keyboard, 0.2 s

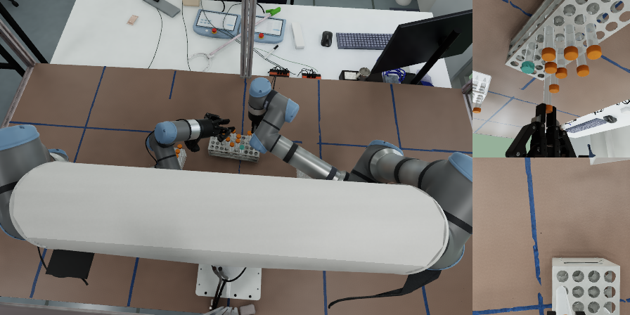R 88 1225 700, -1 100 -1, -16 -1 -99, 20. L -27 1122 659, 72 55 42, -51 1 86, 36. Camera 1394, 0 91 42, 100 0 0

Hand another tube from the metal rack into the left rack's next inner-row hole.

R> a1 r11 l1 x20
